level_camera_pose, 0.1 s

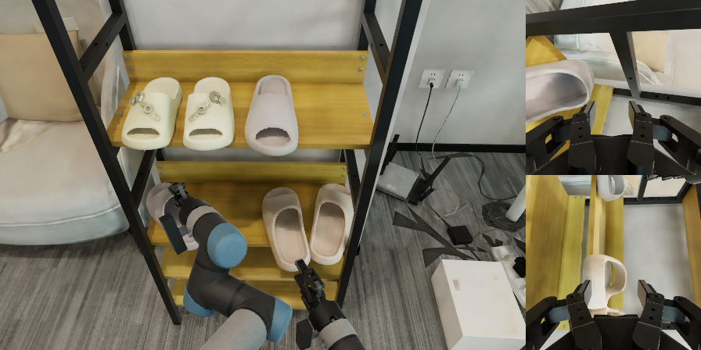R 82 871 498, -40 5 92, -2 -100 5, 57. L -222 756 645, -52 37 77, -24 -93 28, 41. Camera 1401, -1 72 69, 100 1 0
R521718374460505592498400505057 L444689411448537577476407528041

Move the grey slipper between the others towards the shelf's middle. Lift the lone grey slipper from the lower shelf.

R521721374465506593498400506057 L445694414445540574473408529041
